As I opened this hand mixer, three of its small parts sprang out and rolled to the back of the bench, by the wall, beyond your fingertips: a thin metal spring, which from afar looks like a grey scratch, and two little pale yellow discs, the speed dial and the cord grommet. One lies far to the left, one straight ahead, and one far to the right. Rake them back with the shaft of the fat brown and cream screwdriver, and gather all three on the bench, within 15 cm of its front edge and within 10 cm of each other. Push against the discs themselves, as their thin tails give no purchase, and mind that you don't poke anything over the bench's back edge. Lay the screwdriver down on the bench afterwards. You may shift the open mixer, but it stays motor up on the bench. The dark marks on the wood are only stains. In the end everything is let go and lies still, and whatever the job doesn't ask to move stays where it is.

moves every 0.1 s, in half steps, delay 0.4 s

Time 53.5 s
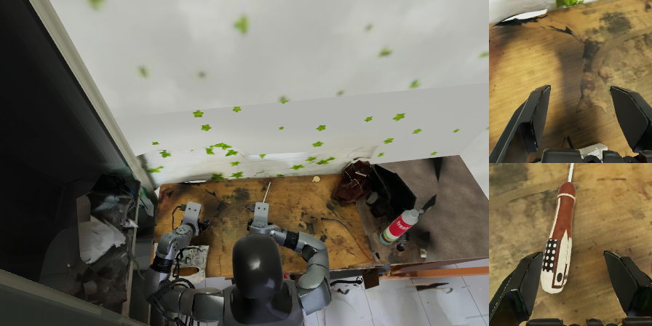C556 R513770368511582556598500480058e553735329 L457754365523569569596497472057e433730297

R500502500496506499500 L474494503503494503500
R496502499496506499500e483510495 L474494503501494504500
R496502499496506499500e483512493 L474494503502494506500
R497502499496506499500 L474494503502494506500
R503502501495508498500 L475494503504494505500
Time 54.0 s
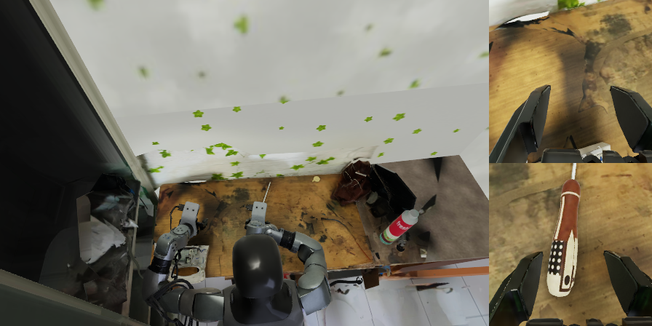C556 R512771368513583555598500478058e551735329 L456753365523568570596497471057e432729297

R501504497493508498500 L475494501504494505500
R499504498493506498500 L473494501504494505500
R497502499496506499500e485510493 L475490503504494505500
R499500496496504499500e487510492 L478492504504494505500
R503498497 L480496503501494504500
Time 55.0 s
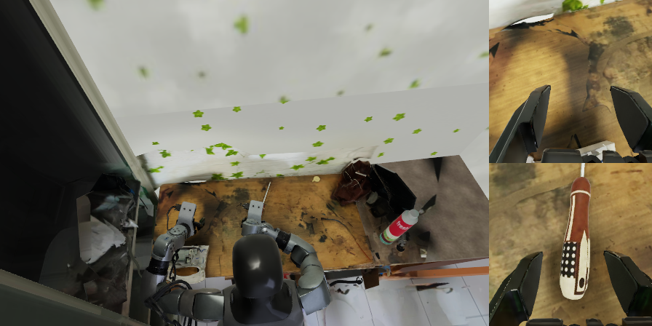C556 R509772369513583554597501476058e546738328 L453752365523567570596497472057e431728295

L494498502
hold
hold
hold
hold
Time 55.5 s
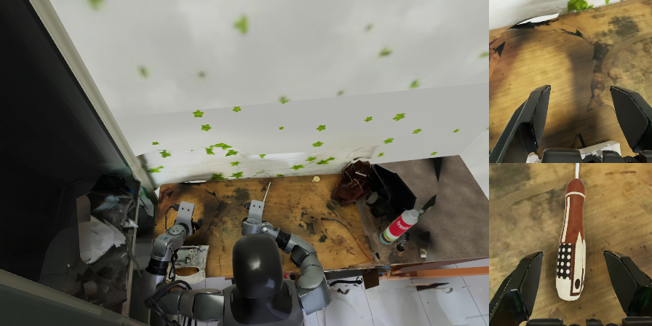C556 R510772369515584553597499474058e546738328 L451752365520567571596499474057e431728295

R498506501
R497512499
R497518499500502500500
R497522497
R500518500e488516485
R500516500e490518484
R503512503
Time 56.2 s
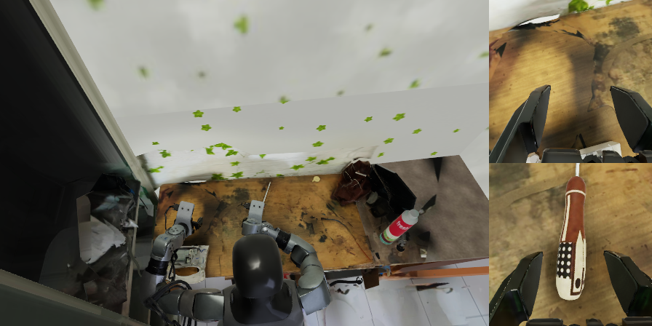C556 R510773369515584552596499474058e546738327 L451751366520567571596499474057e431728295

R504510505
R503512501
R502514499
R500514500
R499514498
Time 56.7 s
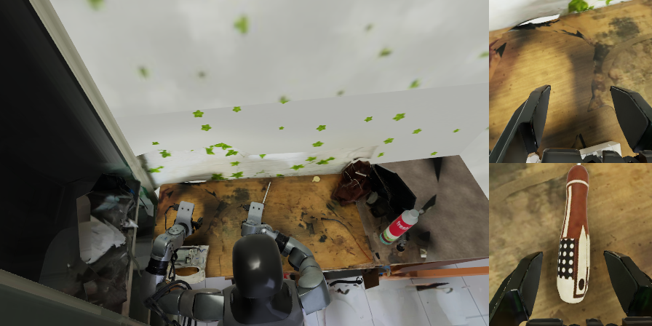C556 R509776369515585551596499473058e544740326 L451751366520567571596499474057e431728295

R501514497e493512488
R501514497e493512488
R500512500
R503510503
R503514501
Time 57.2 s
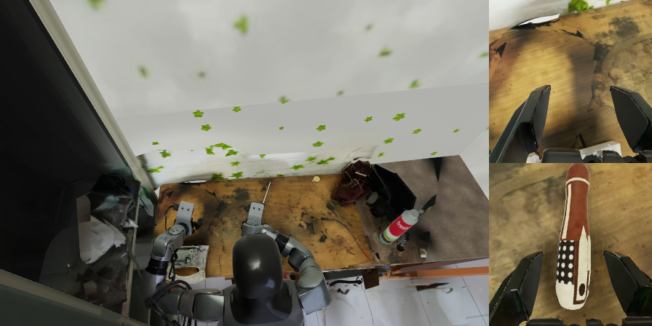C556 R509778369515585551596499473058e544741325 L451752366520567571596499474057e431728295

R501514497
R501512497
R499508498
R499506498
R499504498
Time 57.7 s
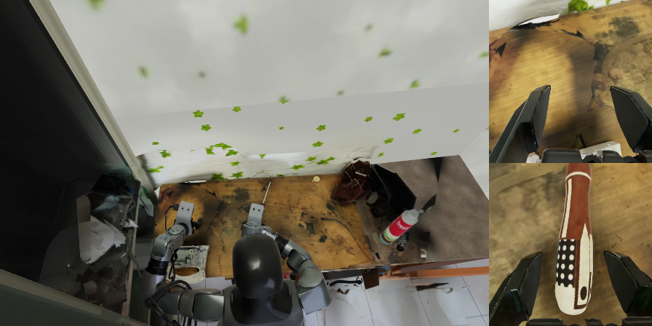C556 R509780369515584551596499473058e543742324 L451752366520567571596499474057e431728295

R499502498
R499504496
hold
hold
hold
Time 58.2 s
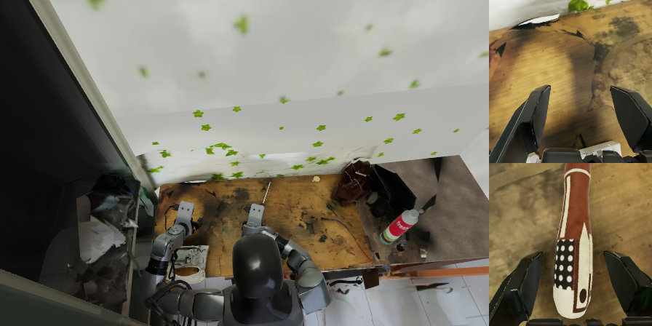C556 R510781369515585551596499472058e543742324 L451752366520567571596499474057e431728295

hold
R498500501500500500460
R498500501500500500460
R500500500500500500460
R501500502500502500471
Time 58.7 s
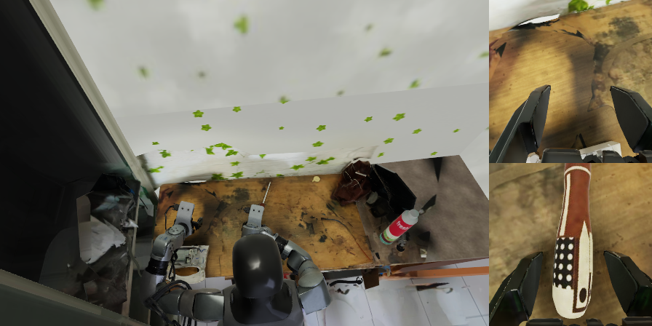C556 R510781369516584552596499473058e543742323 L451752366520567571596499474057e431728295

R501500502500502500471
R501500502500500500471
hold
hold
R506492500503498497490
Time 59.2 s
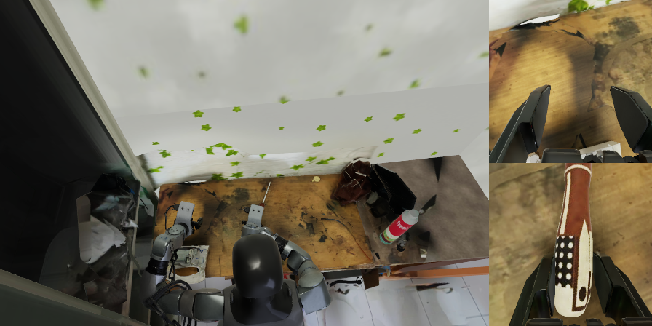C556 R509781369516584552596499473030e543742323 L451752366520567571596499474057e431728295

R515484501506498494490
R524480502508496493490
R529480504507494491490
R531484504505494492490
R529484502504494492490
R530486500504494492490
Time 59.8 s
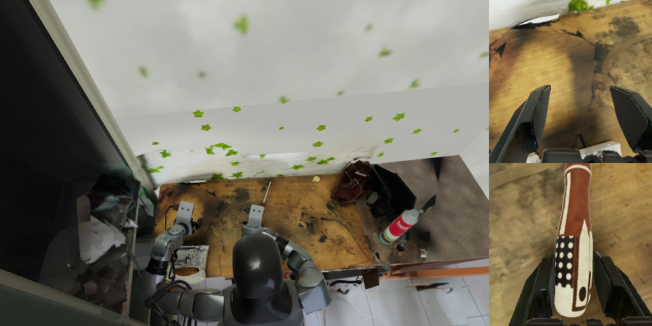C556 R511780369516583553596498473030e544742323 L451752366520567571596499474057e431728295

R530486502504494492490
R530488502502494493490
R530490502499494492490
R532492501499494492490
R534492500500494494490
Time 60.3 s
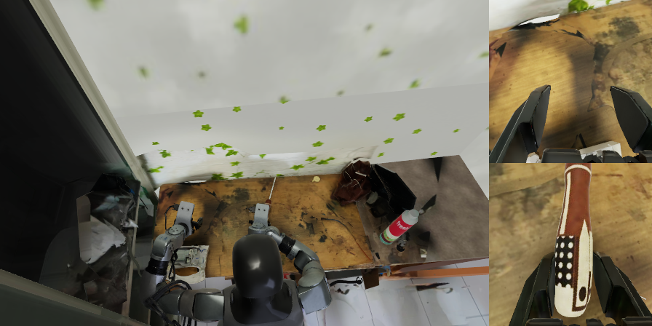C556 R519777370521579558597491477030e550742323 L451752366520567571596499474057e431728295

R535492502500494494490e520502491
R533492503498494494490e518502491
R532490506500496494490
R534488507502496493490
R534490505500496494490
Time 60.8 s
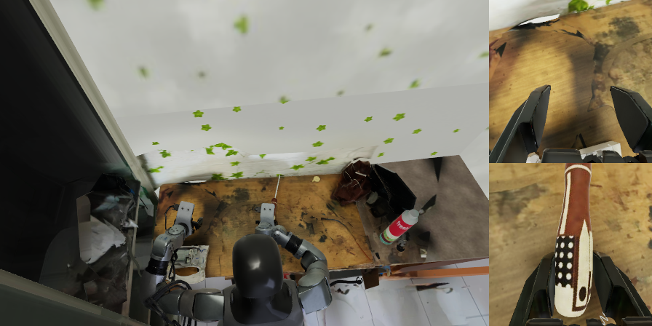C556 R526776370523578558597484482030e555741323 L451752366520567571596499474057e431728295

R536492504500496494490
R533494503500494494490
R533494503500494494490
R533492503500494494490
R536492504501496496490
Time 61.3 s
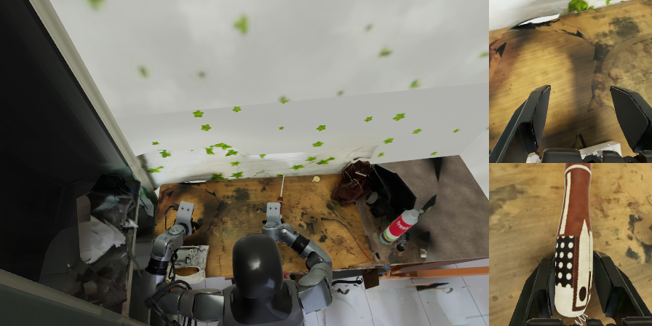C556 R533775371526576559597478486030e560740322 L451752366520567571596499474057e431728295

R536492504501496496490
R534492505500496494490e516498492
R534492505498496494490e514498491
R536492504500496494490
R541490508501498491490
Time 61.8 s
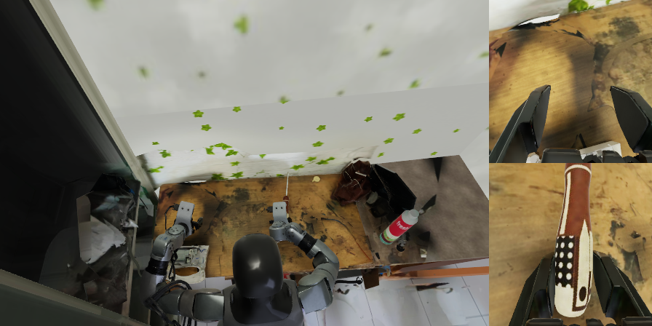C556 R540775372527575560596473490030e564738321 L451752366520567571596499474057e431728295

R541490508503496490490
R541490507501496491490
R543490508501498491490
R539490507502496493490
R539490507502496493490
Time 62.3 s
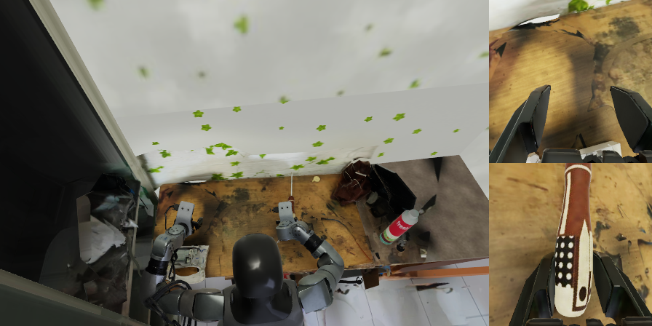C556 R546775372528576559595469495030e568737320 L451752366520567571596499474057e431728295

R543490508503498490490
R541490507501498491490e514494491
R543490508501498491490
R543490508501498491490
R546490509503498490490
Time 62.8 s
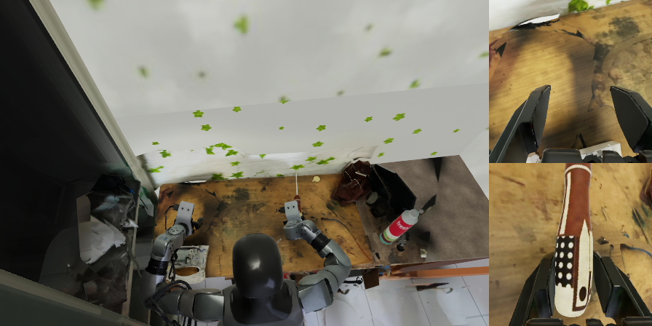C556 R554774373529575560593463500030e572734319 L451752366520567571596499474057e431728295

R547492506502498489490
R548490508502498489490
R545492507500498489490
R546494505500498489490
R546494505500498489490
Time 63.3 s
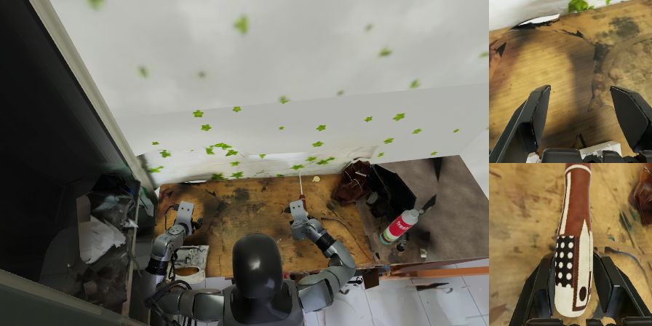C556 R561774373531574560591458504030e575732317 L451752366520567571596499474057e431728295

R547492506500496489490
R547492506500496489490
R551492505500498487490
R549494506500498489490
R549494506500498489490
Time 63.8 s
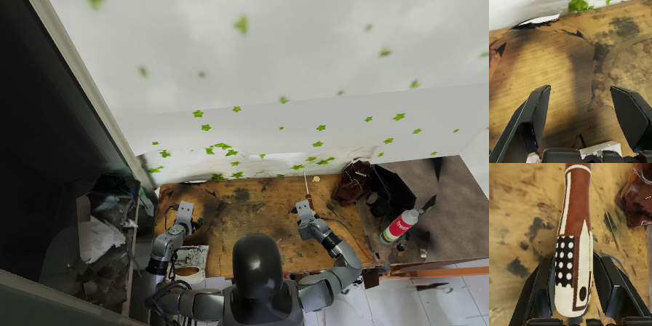C556 R567774374532573561588454509030e578729316 L451752366520567571596499474057e431728295

R550492508502498489490
R548490508502498489490
R548490508502498489490
R545490507502498489490
R543490508502498489490
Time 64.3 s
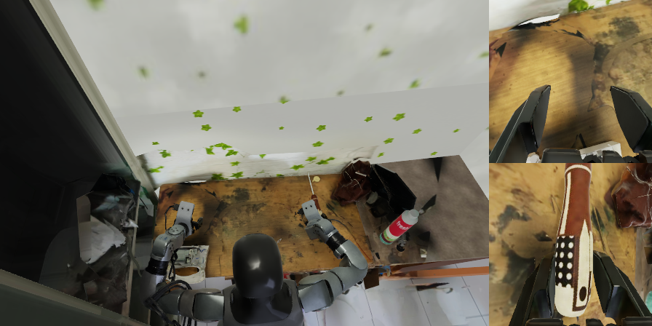C556 R575774374533572560585449514030e581726315 L451752366520567571596499474057e431728295

R541490507502500489490
R541488507503500490490
R537486508504500492490
R535486509504500492490
R532488507504500492490
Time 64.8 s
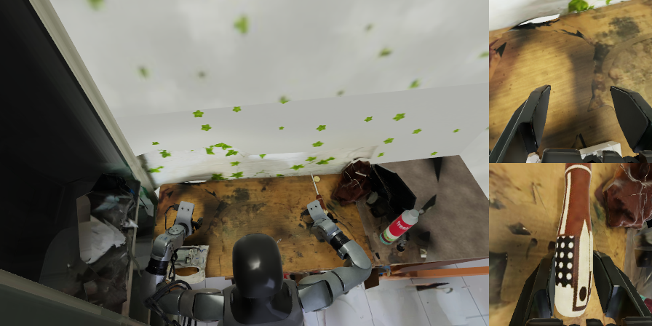C556 R581775375535572560581445519030e582723314 L451752366520567571596499474057e431728295

R532486507504502492490
R531484510505502492490
R531486508504502492490
R527484509505502492490
R527482509506502494490
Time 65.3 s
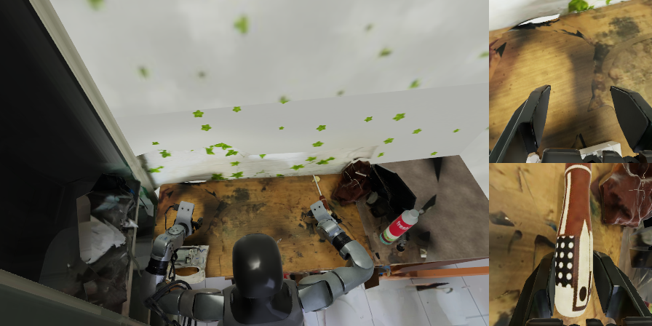C556 R585775375535572560579443522030e583722314 L451752366520567571596499474057e431728295

R524484508506502494490
R526484508506502494490
R528486507504502492490
R528486507504502492490
R530486506504502492490
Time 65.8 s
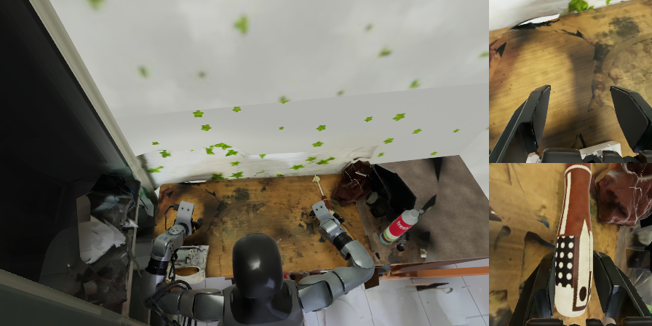C556 R587776375536571560577441523030e584721313 L451752366520567571596499474057e431728295

R528482507506502494490
R529482509506502494490
R528484507504502492490
R528486507504502492490
R526484508504502492490
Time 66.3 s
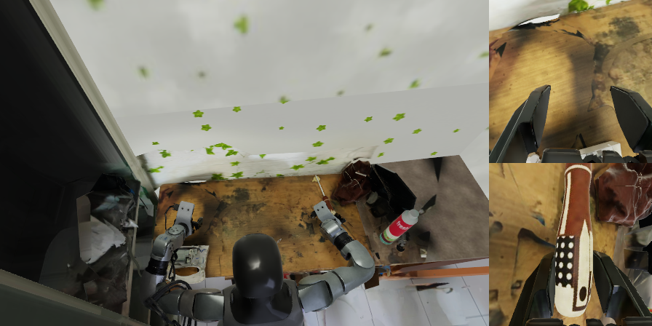C556 R589776375537571560576440525030e584721313 L451752366520567571596499474057e431728295

R524482508506502494490
R520482508507502495490
R519482506507504495490
R519484506505504496490
R521484505504504494490
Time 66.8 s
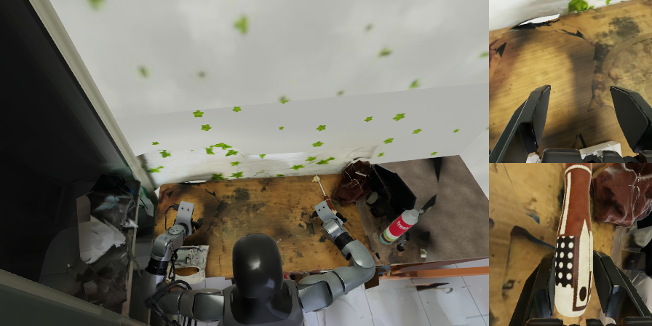C556 R590776375536571560575439527030e584720313 L451752366520567571596499474057e431728295

R515486505505504496490
R508490505
R505494502
hold
hold
